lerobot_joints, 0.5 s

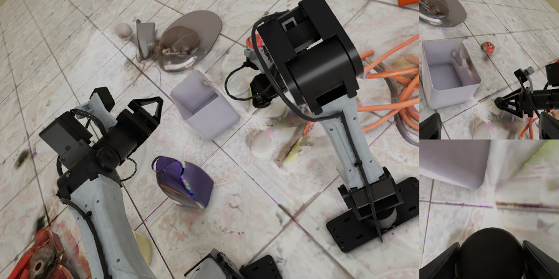R joints -7 103 62 -29 -39 -16, 385 -103 71, 34 60 -73, 38 -79 -47, 49. L joints 11 57 60 -35 41 -8, 306 114 310, 76 -51 -40, -32 -83 46, 76. Camera -225 -83 708, 67 18 -72, -29 -83 -48
{"right_j1.pos": -6.9, "right_j2.pos": 103.2, "right_j3.pos": 62.3, "right_j4.pos": -28.9, "right_j5.pos": -39.2, "right_j6.pos": -16.2, "right_grip.pos": 50, "left_j1.pos": 10.7, "left_j2.pos": 57.2, "left_j3.pos": 60.3, "left_j4.pos": -34.7, "left_j5.pos": 40.5, "left_j6.pos": -8.5, "left_grip.pos": 77}

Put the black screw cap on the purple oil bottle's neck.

{"right_j1.pos": -2.9, "right_j2.pos": 103.8, "right_j3.pos": 70.7, "right_j4.pos": -46.5, "right_j5.pos": -50.7, "right_j6.pos": 0.3, "right_grip.pos": 21, "left_j1.pos": 16.4, "left_j2.pos": 48.5, "left_j3.pos": 44.8, "left_j4.pos": -10.7, "left_j5.pos": 57.4, "left_j6.pos": -17.5, "left_grip.pos": 74}
